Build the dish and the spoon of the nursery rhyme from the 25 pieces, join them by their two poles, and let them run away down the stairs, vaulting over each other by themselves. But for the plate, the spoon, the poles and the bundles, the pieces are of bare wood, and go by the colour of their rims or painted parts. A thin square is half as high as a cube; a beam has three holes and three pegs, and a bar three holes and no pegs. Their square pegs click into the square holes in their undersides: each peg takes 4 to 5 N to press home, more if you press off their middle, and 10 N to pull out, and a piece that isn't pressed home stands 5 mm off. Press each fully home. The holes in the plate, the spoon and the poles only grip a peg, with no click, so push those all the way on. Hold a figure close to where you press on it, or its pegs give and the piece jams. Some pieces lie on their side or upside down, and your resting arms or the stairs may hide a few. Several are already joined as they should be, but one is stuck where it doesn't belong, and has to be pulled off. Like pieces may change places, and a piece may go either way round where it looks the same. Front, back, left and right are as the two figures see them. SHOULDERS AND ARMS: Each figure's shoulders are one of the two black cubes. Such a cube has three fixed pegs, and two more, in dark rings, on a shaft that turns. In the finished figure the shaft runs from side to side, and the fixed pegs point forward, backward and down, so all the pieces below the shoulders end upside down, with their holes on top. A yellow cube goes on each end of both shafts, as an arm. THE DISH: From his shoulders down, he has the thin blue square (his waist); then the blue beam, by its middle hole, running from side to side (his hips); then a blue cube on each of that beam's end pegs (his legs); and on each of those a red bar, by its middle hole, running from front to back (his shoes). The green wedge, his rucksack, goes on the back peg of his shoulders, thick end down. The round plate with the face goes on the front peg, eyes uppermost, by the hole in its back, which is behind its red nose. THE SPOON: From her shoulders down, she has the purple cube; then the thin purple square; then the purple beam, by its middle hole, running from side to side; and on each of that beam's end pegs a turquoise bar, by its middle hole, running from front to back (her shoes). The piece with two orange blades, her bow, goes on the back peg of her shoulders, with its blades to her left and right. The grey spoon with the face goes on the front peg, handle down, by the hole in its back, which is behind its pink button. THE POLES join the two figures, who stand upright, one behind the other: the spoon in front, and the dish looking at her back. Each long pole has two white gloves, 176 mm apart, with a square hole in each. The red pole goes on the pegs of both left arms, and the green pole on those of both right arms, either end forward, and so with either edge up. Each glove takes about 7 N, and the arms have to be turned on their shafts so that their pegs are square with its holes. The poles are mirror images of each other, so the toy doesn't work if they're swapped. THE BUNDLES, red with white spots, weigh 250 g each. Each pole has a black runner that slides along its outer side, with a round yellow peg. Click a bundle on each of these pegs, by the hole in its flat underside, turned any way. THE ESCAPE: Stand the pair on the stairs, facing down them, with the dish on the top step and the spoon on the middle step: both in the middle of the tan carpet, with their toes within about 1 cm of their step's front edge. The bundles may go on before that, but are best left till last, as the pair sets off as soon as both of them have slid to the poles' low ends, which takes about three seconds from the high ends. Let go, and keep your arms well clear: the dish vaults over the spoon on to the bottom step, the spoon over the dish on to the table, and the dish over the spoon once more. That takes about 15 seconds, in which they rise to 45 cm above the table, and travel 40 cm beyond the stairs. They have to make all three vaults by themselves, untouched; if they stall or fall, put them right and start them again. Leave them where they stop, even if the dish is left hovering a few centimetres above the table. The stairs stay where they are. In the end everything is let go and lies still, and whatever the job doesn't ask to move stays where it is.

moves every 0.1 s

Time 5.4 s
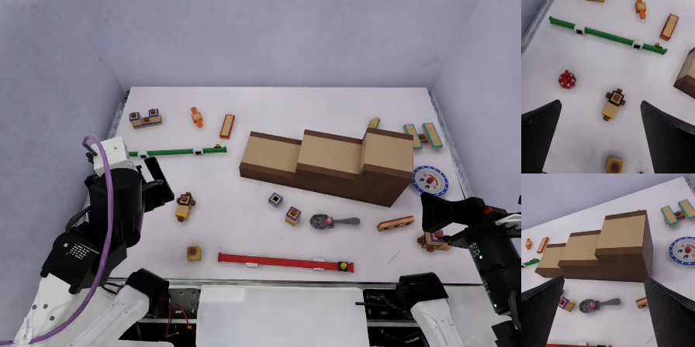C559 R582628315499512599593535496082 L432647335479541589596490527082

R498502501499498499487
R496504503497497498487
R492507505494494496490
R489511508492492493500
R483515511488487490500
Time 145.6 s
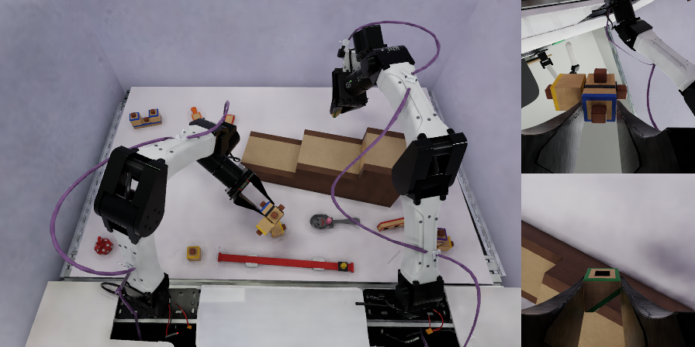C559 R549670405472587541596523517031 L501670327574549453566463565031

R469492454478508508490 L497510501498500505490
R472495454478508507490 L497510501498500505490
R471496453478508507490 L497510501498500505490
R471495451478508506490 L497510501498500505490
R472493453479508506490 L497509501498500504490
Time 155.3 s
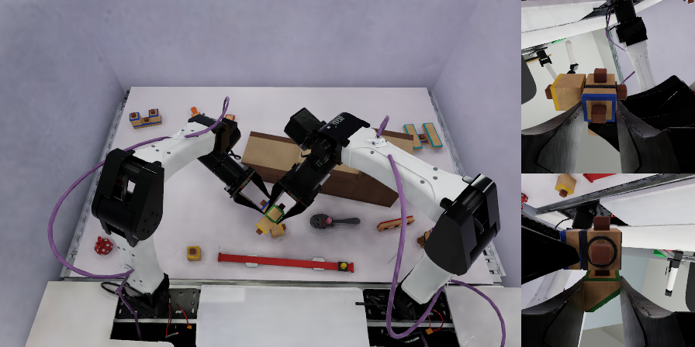C559 R503661318448580468574522436031 L501667326571551453568467566031

R501499497497500499490 L500498499
R501499498497500499490
R501499497497500499490
R501499497497500499490
R501499497497500499490
R501499497497500499490
R501499497497500498490
R501499497497500498490
R501499498
hold
L500498499
L500496498
R503507504500501496490 L502485495496500496490
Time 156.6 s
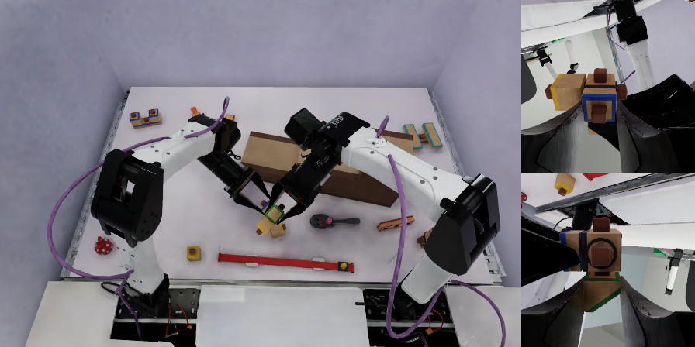C559 R503661318448579468574522436031 L501666326571551452568467566031

R505515509502502493490 L504475491492499492490
R508522513504503490490 L505468490489499490490
R510529516506503487490 L507461489486498486490
R511531517507503486490 L508460490486498485490
R512533519507503485490 L508460491486497485490
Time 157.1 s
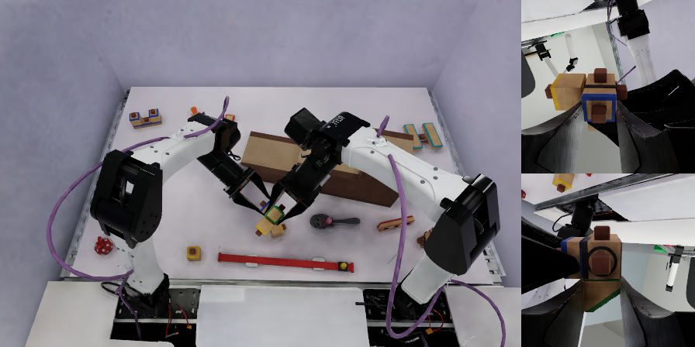C559 R503660317448578466574521436031 L501664324571550451568468566031

R512534519507503485490 L508461491487497485490
R512534519507503486490 L508462492487497485490
R509528515506502489490 L507471494490498489490
R507522511505502491490 L505478496493498492490
R505518509504502493490 L504483497496498494490
R504516507503501494490 L504487499497499495490
R504513506503501495490 L503491500498499496490
R503511505502501496490 L502493500500499497490
R502509503502500496490 L502496501500499498490
R502507502501500497490 L501499502501499499490
R501505501 L501502503503499500490
R501504501501500498490 L500504504504499501490
R501504501 L500504504503499501490
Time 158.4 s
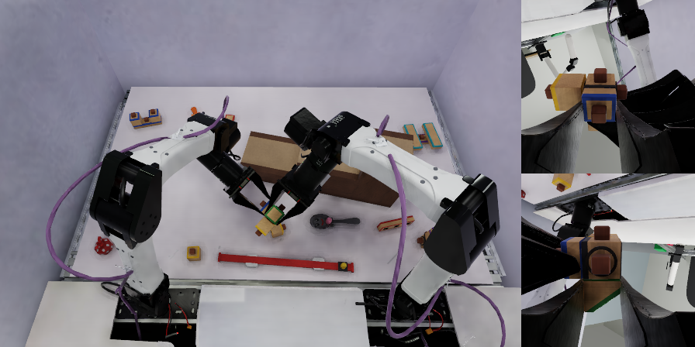C559 R503660317448578466573521435031 L501664324571550451568468566031

R501504503 L500504504
R501504502 L500504504
R501504502 L500504504
R501504502 L500504504
R501504502 L500504504
R501504502 L500504504
R501504502 L500504503
R501503502 L500504503
R501503502 L500503502
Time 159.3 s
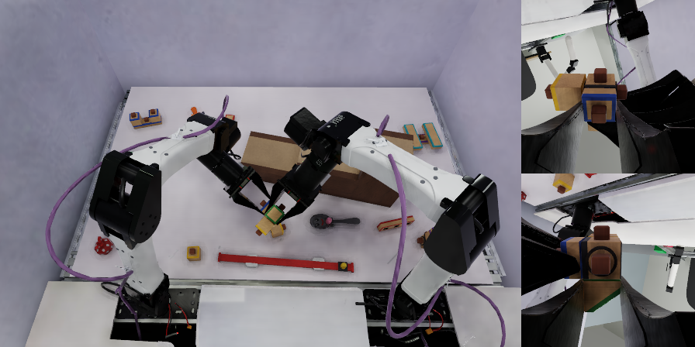C559 R503660318448579467573521435031 L501665325571551452568467566031

R501502501 L500503501
R500502501 L500502501
R500502501 L500502501
R500502501 L500502501
R500502501 L500502501
R500502501 L500502501
L500502501
L500502500
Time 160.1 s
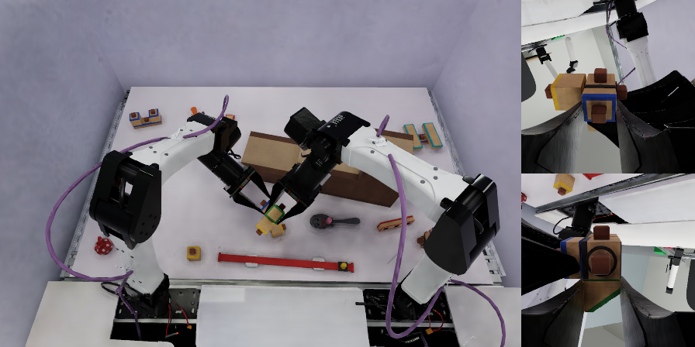C559 R503660318449579467573521435031 L502665325571551452568467566031

hold
hold
hold
R500500500499500500515
R500500500499500500515
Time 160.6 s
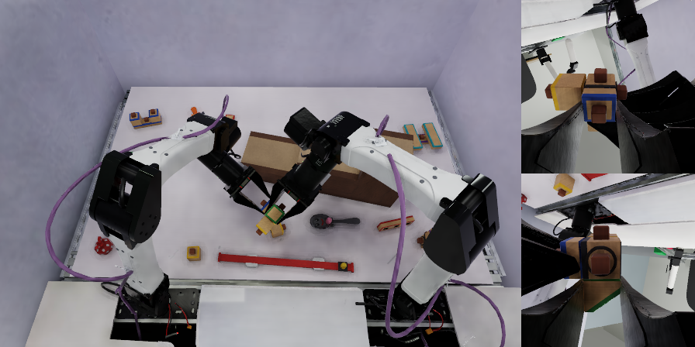C559 R503661318449580467574520435037 L502665325571552453568467566031

R500500500500500500515
hold
R500498500 L499500498
R499498500 L499500498
R500498500 L499500498
R500498500 L499500498
R500497500 L499500498
R501495501 L499500498
R502492503 L499500498
R504486506 L499500498
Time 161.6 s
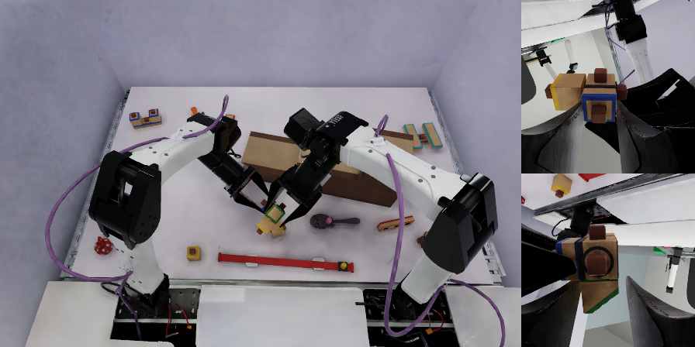C559 R503661318450580466574519435045 L502665326572552453567466566031

R506480508 L499500497
R512472513502498503500 L499500498
R518466516503496504500 L500500498
R520472515506490506500 L496502500502501501490
R520481509509484509500 L493504501504501501490
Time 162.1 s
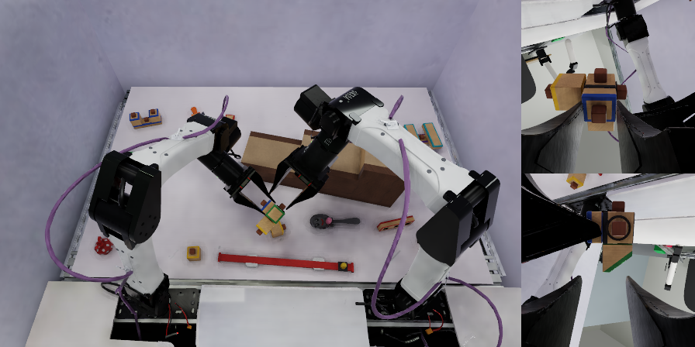C559 R507651325448580470575525438045 L502665325571552453568467566031

R516495502510480510500 L485509504508501504490
R513503499511478511500 L478514506511501506490
R509506501513478513500 L468519511517502509490
R507509502515478515500 L462524513521503511490
R506513502515478515500 L458528515524504513490
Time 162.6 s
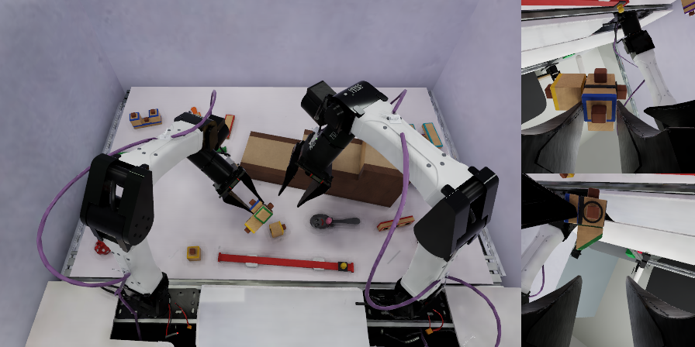C559 R512652325448579467583539461045 L493669328568561460570462561031

R505516502515478515500 L456531515525504514490
R504516504517478516500 L461529515524504513490
R503516505518478517500 L465526515522504512490
R503517506518479517500 L474521514518504510490
R503516506519479518500 L480517513515504508490
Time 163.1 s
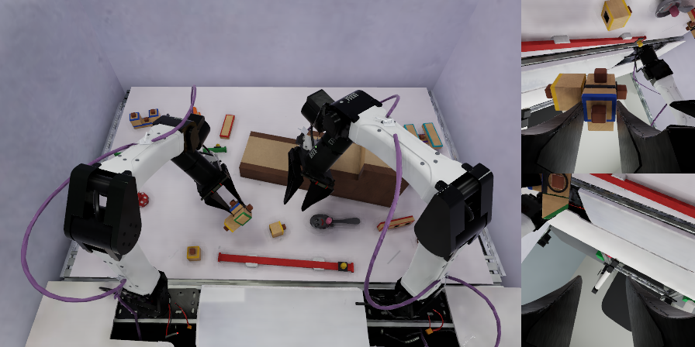C559 R514660325447577466584553488045 L481676331560576473576458551031

R502515506519479518500 L486513511511503506490
R502514505520479519500 L491509509508502504490
R501513505520479519500 L493507508506501503490
R501513505521479519500 L495505507505501503490
R500505505517484516500 L495505507504501502490
